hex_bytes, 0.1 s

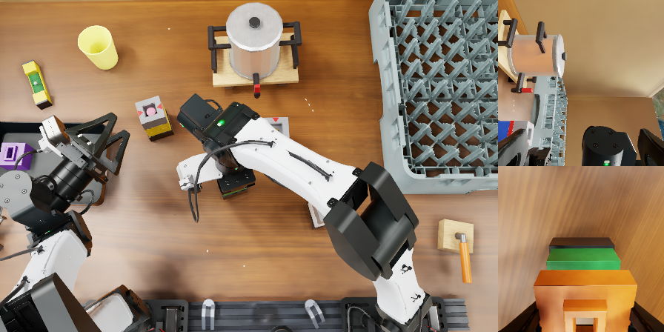R -45 820 243, -6 100 1, -33 -3 94, 52. L -235 674 283, 61 0 79, -1 -100 0, 72. Camera 898, -1 95 30, 100 1 0

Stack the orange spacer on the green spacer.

7F48058228097FC8038EA800800800800800800396
